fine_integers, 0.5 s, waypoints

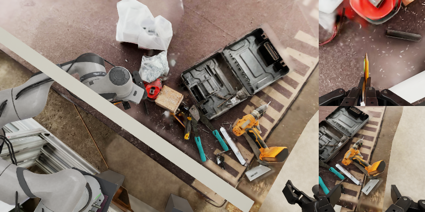R 349 -462 388, 48 1 -88, 0 -100 -1, 88. L 449 243 54, -7 7 -100, -72 -70 1, 7. Camera 292 2 1257, 16 6 -99, 36 -93 0
34893,-46199,38790,-30358,114,-7706,8780,44892,24256,5428,-28593,12123,1449,666

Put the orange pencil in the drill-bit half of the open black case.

34894,-46198,38790,-30358,114,-7706,8840,46644,24594,7560,-27222,14618,500,48
